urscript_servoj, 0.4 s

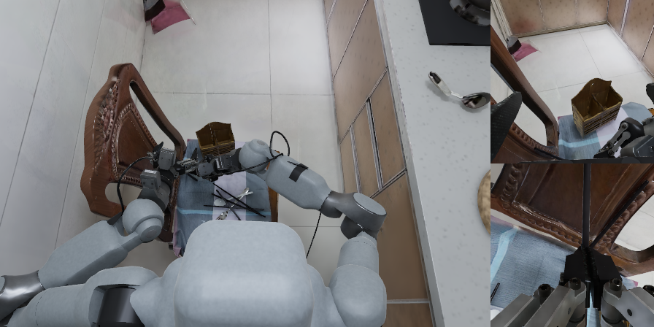R joints -16 71 -40 80 1 -12 -44, 446 204 207, 8 73 -68, 89 26 38, 5. L joints 74 -23 -14 -142 -71 20 -47, 452 213 417, 88 -11 -46, -13 -99 -1, 100. Camera 4 -3 1379, 38 1 -92, 5 -100 1
servoj([-0.2868, 1.2463, -0.7029, 1.3979, 0.0146, -0.2087, -0.7668]) # right
rq_move(242) # right
servoj([1.2882, -0.4098, -0.2506, -2.4776, -1.2462, 0.3427, -0.8204]) # left
rq_move(0) # left

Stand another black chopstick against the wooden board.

servoj([-0.4287, 1.3613, -0.5455, 1.1925, 0.2532, -0.2123, -0.7127]) # right
rq_move(255) # right
